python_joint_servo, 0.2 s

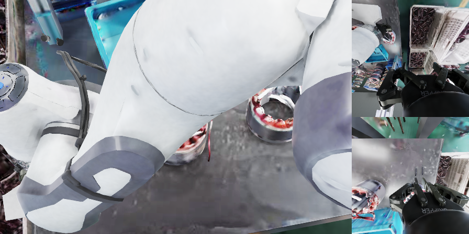R joints 40 21 14 -128 -9 148 65, 313 148 65, 0 0 -100, 8 100 0, 20. L joints 1 -63 8 -160 5 126 4, 348 353 394, 47 0 -88, 2 100 1, 88. Camera -1 4 856, 44 -8 -89, -25 -97 -3
right.servo_j([0.706, 0.360, 0.248, -2.226, -0.165, 2.576, 1.142])
right.gripper.move(0.020)
left.servo_j([0.017, -1.099, 0.131, -2.799, 0.094, 2.192, 0.068])
left.gripper.move(0.088)

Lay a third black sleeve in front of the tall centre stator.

right.servo_j([0.624, 0.164, 0.274, -2.265, -0.065, 2.428, 0.964])
right.gripper.move(0.034)
